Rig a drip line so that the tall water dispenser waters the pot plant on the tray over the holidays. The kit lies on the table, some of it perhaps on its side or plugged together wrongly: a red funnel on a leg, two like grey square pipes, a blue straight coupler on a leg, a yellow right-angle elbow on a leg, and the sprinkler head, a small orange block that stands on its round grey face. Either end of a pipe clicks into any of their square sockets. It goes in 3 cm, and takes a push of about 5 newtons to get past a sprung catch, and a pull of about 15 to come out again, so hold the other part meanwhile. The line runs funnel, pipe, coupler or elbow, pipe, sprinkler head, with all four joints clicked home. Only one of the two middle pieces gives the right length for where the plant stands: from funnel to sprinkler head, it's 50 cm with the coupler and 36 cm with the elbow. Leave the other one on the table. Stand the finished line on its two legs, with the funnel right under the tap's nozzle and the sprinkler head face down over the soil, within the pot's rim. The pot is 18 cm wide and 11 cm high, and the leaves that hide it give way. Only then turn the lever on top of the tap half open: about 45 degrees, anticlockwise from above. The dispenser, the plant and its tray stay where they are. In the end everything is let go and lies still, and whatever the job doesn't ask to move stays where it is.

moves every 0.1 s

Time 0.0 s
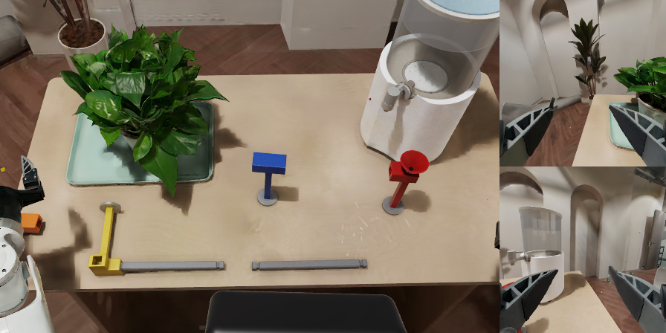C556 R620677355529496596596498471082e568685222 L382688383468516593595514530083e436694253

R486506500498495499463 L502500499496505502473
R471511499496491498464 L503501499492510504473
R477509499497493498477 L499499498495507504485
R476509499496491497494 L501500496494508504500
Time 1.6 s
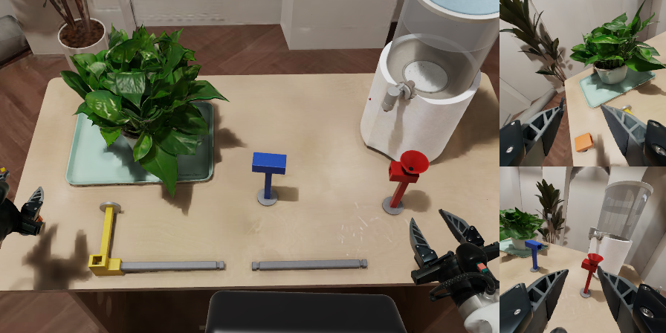C556 R575692355474518595594483529046e581675216 L394693375508547588590535473056e412677243

R478507499498493498500 L507503495496506503500
R470509499497491498500 L511507492494508503500
R464510499496489497500 L513507491494509504500
R477505499498493498500 L507504495496505503500
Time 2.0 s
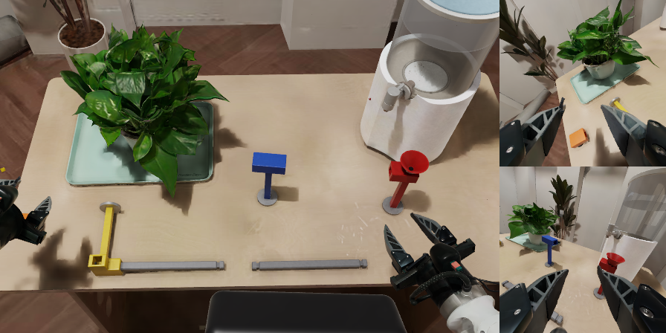C556 R564696355465524590590482540046e585675218 L398696372514554583585536462056e408673242

R477504499498493498500 L508505494496505503500
R469508499497491497500 L512508492494508504500
R463509499497489497500 L514510491493509504500
R477504499498493499500 L509505494496506503500
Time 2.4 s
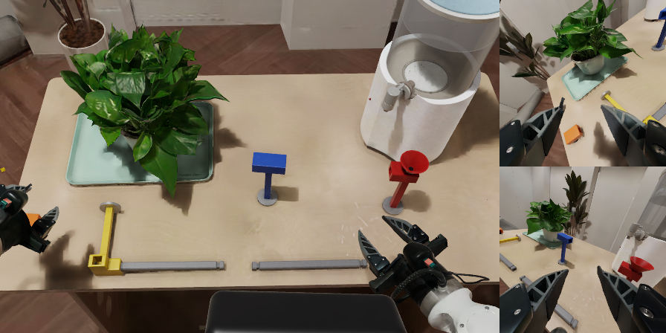C556 R553699354455529585584481551046e588676222 L402699369519561577579537451056e405669242

R478505499498493498500 L510507494496506503500
R470509499497490497500 L513510492494508503500
R464510499496489497500 L516512490493510504500
R479505500498494498500 L509508494496506503500
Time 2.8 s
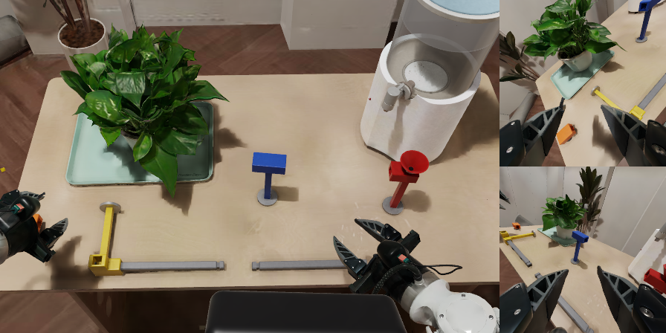C556 R541703354447534577577481561046e592678227 L407702366524567570572536441056e402666242

R478505499498493498500 L510509494496506502500
R470509498497490497500 L513512491494508503500
R465510499497489497500 L514514490493509504500
R479505501498494498500 L509508494496506503500
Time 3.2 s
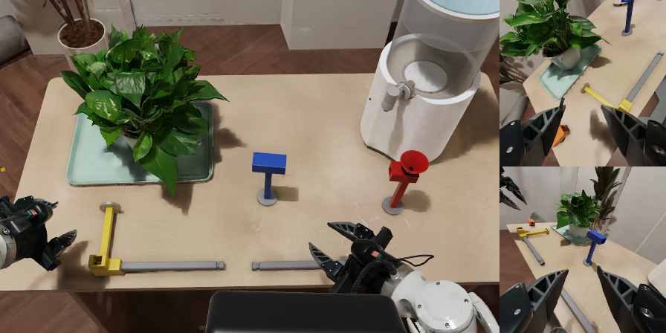C556 R530706354439539569568482571046e594681235 L411707362528573563564535431056e400663243

R479505500498493498500 L510509494496506503500
R471509499497490497500 L513513491494508503500
R466511499496489497500 L515515490493510503500
R479505501498493498500 L509509494495506502500
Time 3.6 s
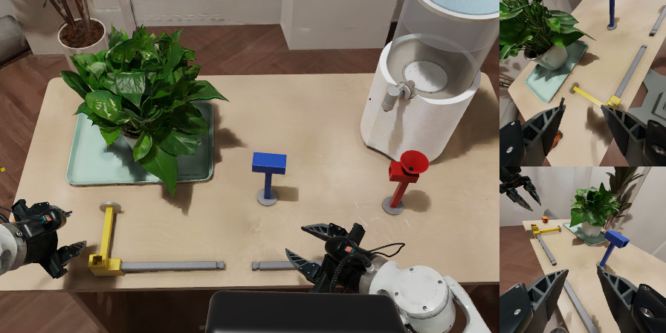C556 R519710353432544559558484579046e594684243 L416711359531578554555532423056e397659245

R479505501499493498500 L508510494495506503500
R472511499497490497500 L511514492494508504500
R467511499496489497500 L512516491493509504500
R467510501497489497500 L512516491492510504500
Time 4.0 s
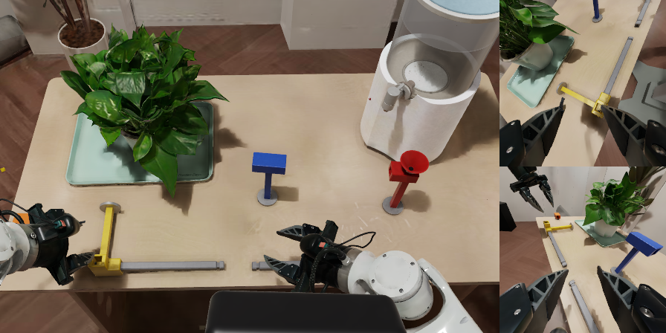C556 R508715352427550547546486588046e593687254 L420716356532584544544528415056e394656249

R466511500497488497500 L511515492492510504500
R470510501497489497500 L510514492493509504500
R470510501497488496500 L509514492493510504500
R468513500496487496500 L509514493492511505500
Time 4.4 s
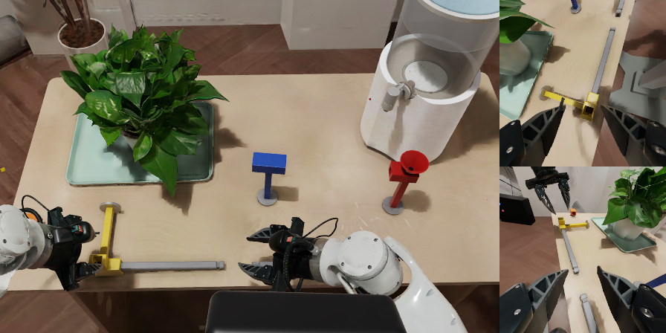C556 R497719351423555532532489594046e590690265 L424721353532589532532522408056e391651255

R473510501497490497500 L507512494493509504500
R474511502497490497500 L506512494493509504500
R474513500496488496500 L505511494493509504500
R476512501497489496500 L504509496493509504500
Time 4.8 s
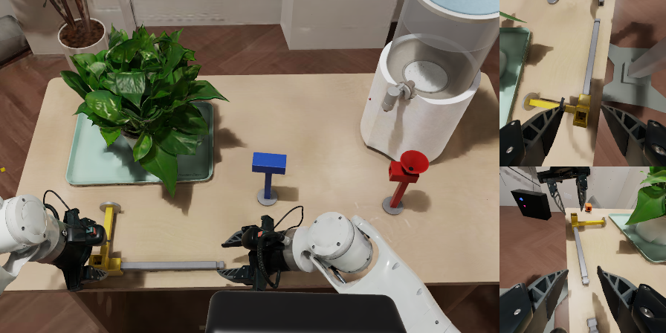C556 R484726351422561514513495599046e583690279 L427726351530594518516513402056e388644265

R486505503499495498500 L502506497496505502500
R489505502499496499500 L500504498497504502500
R490508500498495498500 L500504498496504502500
R489508500498495498500 L502503500497504502500
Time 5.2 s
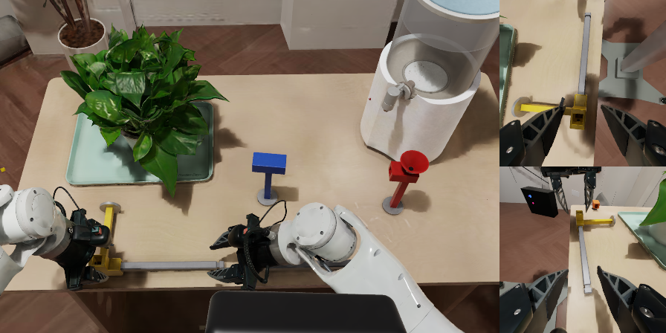C556 R480729351423563507506497600046e579690285 L427728350527596511509508401056e388645269

R491505501499496499500 L502503500498503501500
R493504501499496499500 L501502500498503501500
R494504501499497499500 L500502500498502501500
R494504501499497499500 L501502500498502500500
